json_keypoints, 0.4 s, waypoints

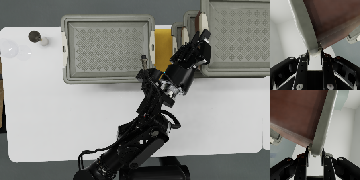R 607 -330 454, 82 56 -15, 0 27 96, 25. L 630 -44 458, 82 -54 -18, 3 35 -94, 26. Camera 523 181 1033, -5 -8 -100, -2 -100 8
{"right": {"points": [508.9, -396.6, 472.4, 606.9, -335.7, 432.7, 606.8, -323.8, 475.8]}, "left": {"points": [531.2, 21.0, 479.2, 630.3, -36.0, 436.1, 629.1, -52.1, 479.2]}}

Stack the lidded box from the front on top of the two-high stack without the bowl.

{"right": {"points": [509.0, -396.6, 453.6, 606.7, -332.4, 425.0, 606.8, -327.0, 444.2]}, "left": {"points": [531.2, 21.8, 462.2, 629.8, -39.5, 430.5, 629.4, -46.6, 449.2]}}
